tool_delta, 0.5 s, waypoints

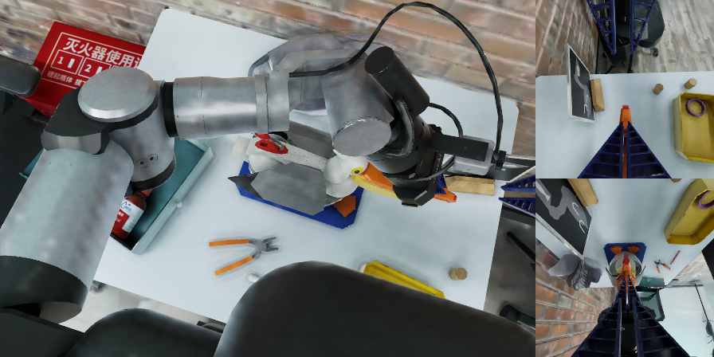R 350 636 146, -61 76 20, -32 0 -95, 16. L 278 694 168, 67 71 -23, -32 0 -95, 6. Camera 872, 0 97 26, 100 0 0

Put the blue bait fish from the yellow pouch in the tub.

R500500500500500500501 L531499428501499499494
